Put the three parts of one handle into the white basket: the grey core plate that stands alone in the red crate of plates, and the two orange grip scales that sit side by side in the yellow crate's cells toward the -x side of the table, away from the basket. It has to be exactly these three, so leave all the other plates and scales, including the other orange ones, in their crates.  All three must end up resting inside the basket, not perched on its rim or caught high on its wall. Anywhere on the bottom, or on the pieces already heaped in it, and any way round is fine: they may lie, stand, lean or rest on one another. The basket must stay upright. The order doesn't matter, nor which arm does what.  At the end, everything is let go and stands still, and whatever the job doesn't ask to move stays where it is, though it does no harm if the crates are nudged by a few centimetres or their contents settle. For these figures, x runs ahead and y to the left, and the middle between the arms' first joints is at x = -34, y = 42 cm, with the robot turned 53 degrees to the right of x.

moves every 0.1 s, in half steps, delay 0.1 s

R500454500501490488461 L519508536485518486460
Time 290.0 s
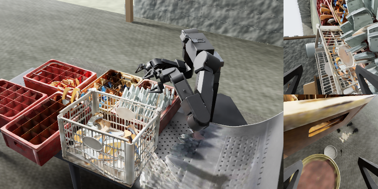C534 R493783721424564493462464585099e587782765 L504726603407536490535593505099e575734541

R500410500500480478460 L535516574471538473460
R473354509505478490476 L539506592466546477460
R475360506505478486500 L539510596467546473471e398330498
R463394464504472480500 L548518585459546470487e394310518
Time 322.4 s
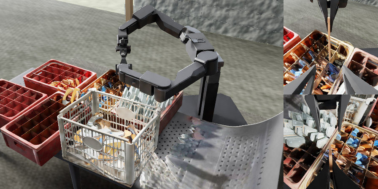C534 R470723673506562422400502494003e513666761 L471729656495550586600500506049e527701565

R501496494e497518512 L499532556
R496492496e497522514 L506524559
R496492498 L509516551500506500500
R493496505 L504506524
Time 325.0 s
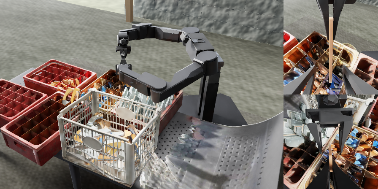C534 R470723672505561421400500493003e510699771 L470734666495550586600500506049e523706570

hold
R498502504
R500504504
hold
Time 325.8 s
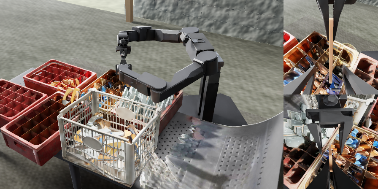C534 R470723672505562422400500494003e510704771 L470734666495550586600500506049e523706570

hold
hold
L502500500500500500460
L504500500500500500460
L504500500500500500465
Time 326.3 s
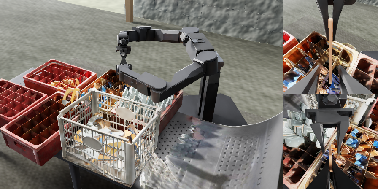C534 R470723672505562422400500494003e510704771 L471734666495550586600500505014e523706570

L502500500500500500486
hold
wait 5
R500500500500500500540
R500500500500500500540
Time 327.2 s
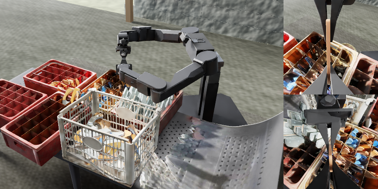C534 R470723672505562422400500494013e510704771 L471734666495550586600500505003e523706570

R500500500500500500540
R500500500500500500526
R500500500500500500513
R500500500500500500505
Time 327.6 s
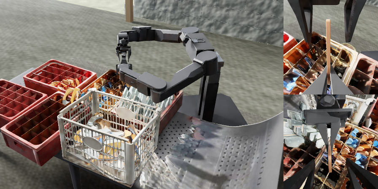C534 R470723672505562422400500494059e510704771 L471734666496550586600500505003e524706570

hold
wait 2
R496500518 L501480466
R494500536 L503462432
R476530558519522494500 L496444397496488502498
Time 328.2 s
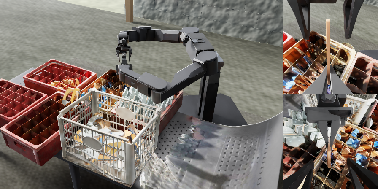C534 R472723673507562422400499491059e511704772 L473733660497551586600499504003e527704566

R458560576537544488500 L493436389492480501498
R465578575545546488500 L504438376484472500498
R470580561547544491500 L507448364478462498498
R470576555545544490500 L514444359478460498498e597460429
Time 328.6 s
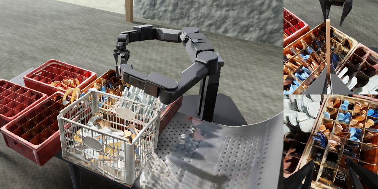C534 R463739686491583445404506526059e512703775 L470722633479560577596499527003e541696553

R468578555545544490500 L514444361476460500498e592468443
R477574532531528493500 L513442369480462500498
R483568504515510495500 L509436366480462500498
R483568490506504497500e483508472 L505450366472460495498
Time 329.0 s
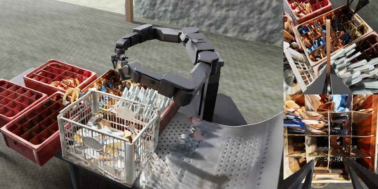C534 R458752692485593467411502546059e511703772 L472713602460574555583504555003e557689543

R482580496504506496500e484516474 L501462371469458491498
R487550505504504498500 L495476383466458483498
R493520507 L495482387462456476498
R493502509 L493486391458454476498
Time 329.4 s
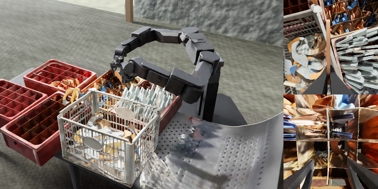C534 R457762690486594468412503547059e509705769 L473710575460590518563512577003e564682541

R491502509 L492490397458456476498
R491502509 L490504415460460474498
R493500507 L492514415458456474498
R497500506 L496538417464466478498
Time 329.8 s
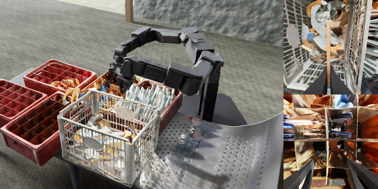C534 R456763691486594469412503548059e509705769 L473712555479596480538527588003e561673545

L497558423474478483498e471478525
L502590442491488491498e481510506
L507606450494494495498
L506566478
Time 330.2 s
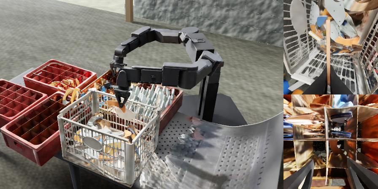C534 R456763691486594469412503548059e509705769 L472726544485593468532535588003e557669548

L511528489
L500496502
L495492506
L495492506
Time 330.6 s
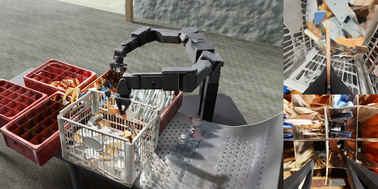C534 R456763691486594469412503548059e509705769 L474731541488594467532535588003e556672547

L495492506
L498492504
L498494504
L500498502
L500500502
hold
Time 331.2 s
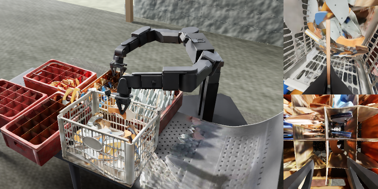C534 R456763691486594469412503548059e509705769 L473731541488594467532535588003e556672547

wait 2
L500530500
L500560498
L509572495
L513582493501500492498
L507580493
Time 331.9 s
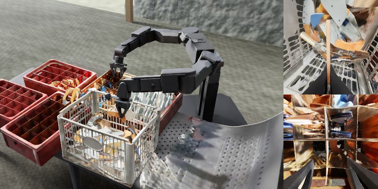C534 R456763691486594469412503548059e509705769 L472740542486594469532534588003e555675547

L509576489e491542491
L511578489e493546491
L507578491
L510568485
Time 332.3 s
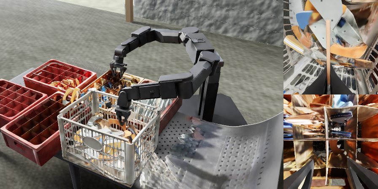C534 R456763691486594469412503548059e509706769 L472754543486594469533534588003e552682547

R498524498 L510556485
R497544494498502498500 L508544485
R503552494499502494500 L507538487
R503548488 L509530487e500524496
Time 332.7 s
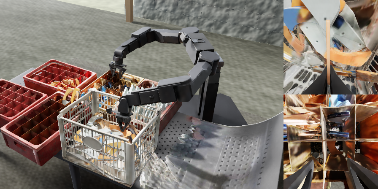C534 R455768692485594468413503550059e509707768 L473762542487594469533534588003e551685546

R502534478 L507522489e500522496
R503526474 L503518494
R504526476 L503512490
R504524480 L505512488
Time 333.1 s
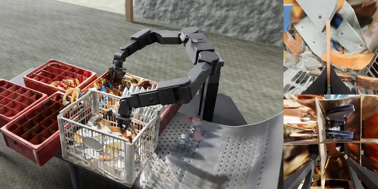C534 R454773691485594468413503550059e508710767 L473764542487594469533534588003e551687546

R504522480 L505512490
R506520478 L503514490
R506520478498496496500 L503514490
R506518480 L505512488
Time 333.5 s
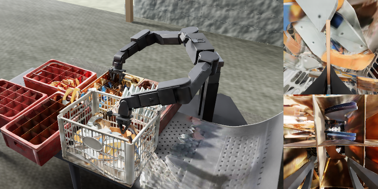C534 R454776690486594468413503549059e508711766 L473765541487594469533534588003e551688546

R504512482 L505510490
R506508482 L505510490
R508506481 L505510490
R508506481 L505510490
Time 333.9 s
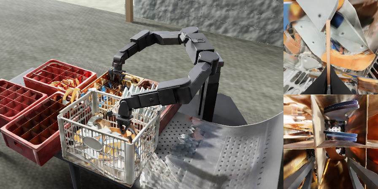C534 R453776690486594468413504550059e507712765 L473766541488594469533534588003e551688546

R508506481 L503506492
R508506481 L500502496
R508504485
R505504494
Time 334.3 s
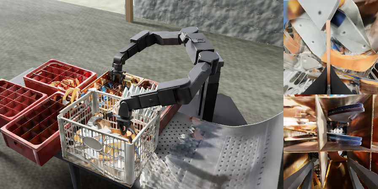C534 R454777688487594468413504549059e507712764 L474766541488594468532534588003e550688546

hold
hold
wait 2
R501514494
R501524492498498502500
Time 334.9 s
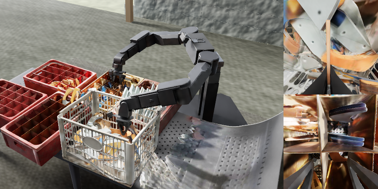C534 R454778688487593467413505549059e507713764 L474766541488594468532534588003e550688546

R501532494
R498528502
R494516501
R494510499500498500500
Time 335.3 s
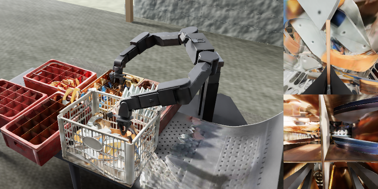C534 R455783686487593466412505548059e506715762 L474766541488594468532534588003e550689546

R494512499
R492516501500500498500
R494514501
R492510499498500498500
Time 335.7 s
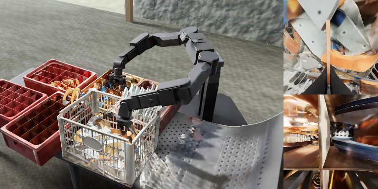C534 R454785685489593465412507546059e506716761 L474766541488594468532534588003e550689546

R494508499498500496500
R494506501
R496502502
hold
